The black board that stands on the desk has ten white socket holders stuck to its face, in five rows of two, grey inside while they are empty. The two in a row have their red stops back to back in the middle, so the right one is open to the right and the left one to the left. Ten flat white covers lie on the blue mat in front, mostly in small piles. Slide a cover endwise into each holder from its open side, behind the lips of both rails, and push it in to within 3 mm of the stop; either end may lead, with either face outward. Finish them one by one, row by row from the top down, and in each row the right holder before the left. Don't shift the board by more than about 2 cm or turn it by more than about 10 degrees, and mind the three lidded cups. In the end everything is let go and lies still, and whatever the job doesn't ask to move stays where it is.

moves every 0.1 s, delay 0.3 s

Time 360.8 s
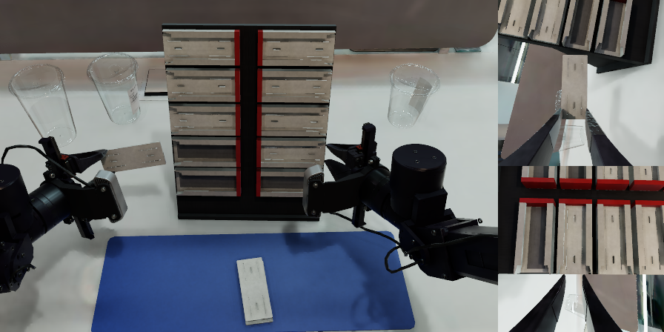C550 R527647385450530581503407536023 L444648384549523584516592465038

hold
hold
hold
hold
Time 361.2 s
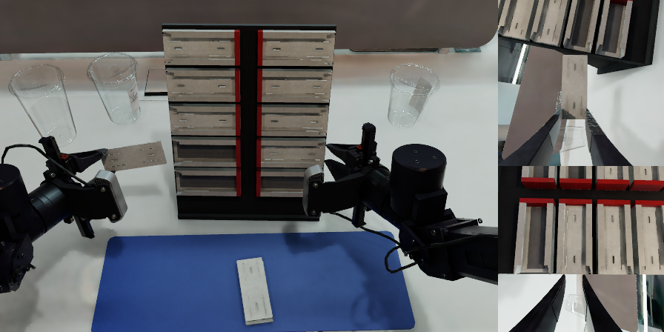C550 R527647385450530581503407536023 L445647384550522584516593466038

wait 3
R502500498498503502500 L501500500
R504499496496505504500 L502500500
R507497492493509507500 L502500500
R509495490491513510500 L503500500
R503499484489515511529 L502500501499499500490
R497504480488515511529 L502500501
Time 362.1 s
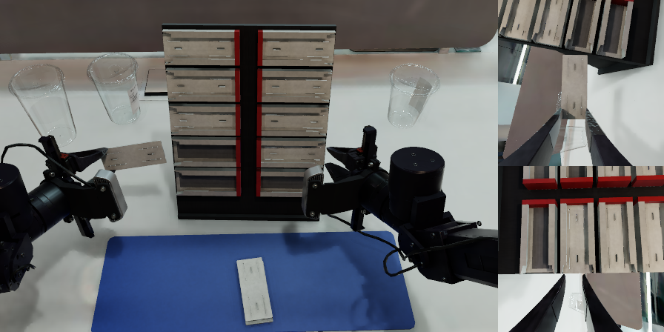C550 R528648384452532582507408540023 L445647384550522584516593466038

R490508476488515511516 L503501501
R488509474488516511500 L506502500
R487510473488516512500 L506502500
R488509474488517512500 L505502501
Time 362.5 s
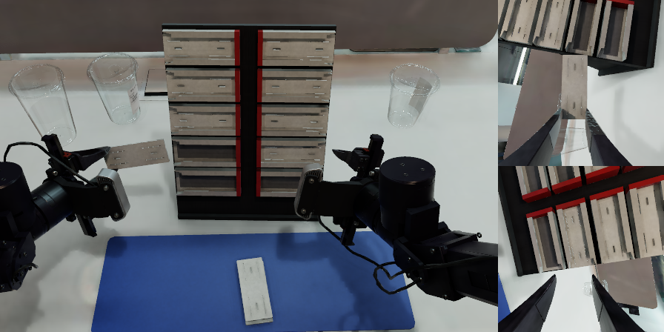C550 R528648378462537584525416548051 L446646384550522584516593466038

R488510474488517511500 L503503501
R488511473488517511500 L503502501
R488511473488517511500 L501502501
R488510473488517511500 L500503501
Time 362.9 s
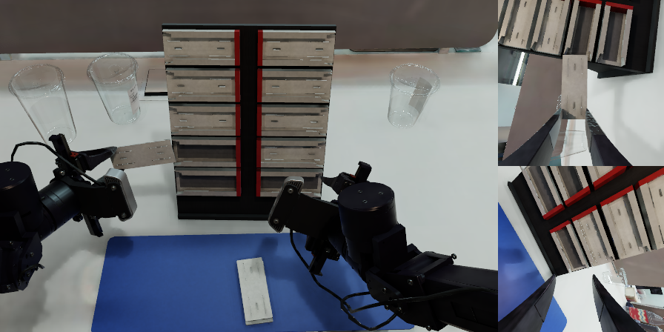C550 R521652367472546584545429554051 L449646384550522584516593466038

R488509474489517511500 L500504500
R488510474489517511500 L500505500
R488511474489517511500 L500506500
R488513474488517511500 L501508499
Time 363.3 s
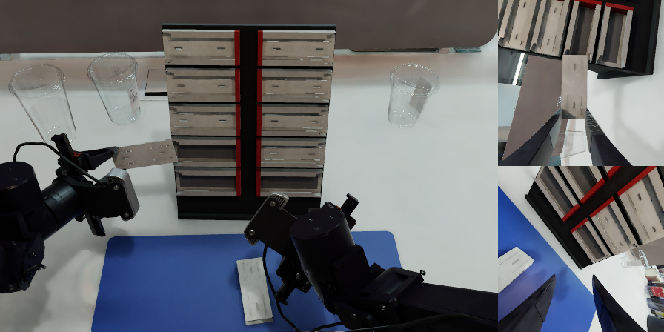C550 R515658356481556581564444553051 L449646384550522584516593466038

R489515474488517510500 L501508499
R489515474488517510500 L501506499
R489514474488517509500 L501505500
R491512477490516508500 L501505501
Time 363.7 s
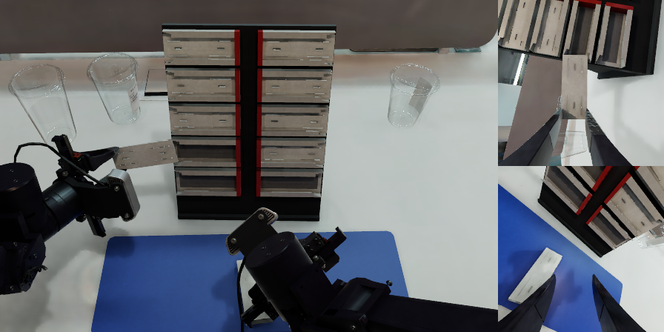C550 R509662345487565575580462547051 L450647384550522584516593466038

R497508484493512505500 L501504501
R499508489493511505500 L500502501499500502490
R498509491493511506500 L499500502499501504490
R497509490493510506500 L499500502499501505490
